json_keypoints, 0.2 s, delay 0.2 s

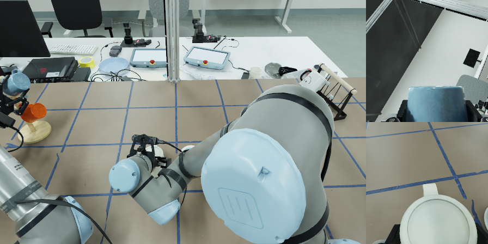R 422 84 67, 72 -15 -68, -20 -98 0, 87. L 617 572 279, 86 -38 35, 15 -47 -87, 70. Camera -125 1 773, 72 -3 -69, -4 -100 1
{"right": {"points": [336.0, 101.9, 148.9, 433.0, 136.6, 67.2, 411.5, 31.3, 67.6]}, "left": {"points": [513.9, 617.8, 236.6, 623.2, 551.0, 239.8, 610.0, 593.4, 317.7]}}

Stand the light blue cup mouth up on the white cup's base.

{"right": {"points": [330.3, 102.1, 202.7, 427.2, 136.9, 120.9, 405.6, 31.5, 121.2]}, "left": {"points": [507.2, 587.0, 261.8, 613.5, 529.8, 282.7, 606.3, 553.1, 325.3]}}
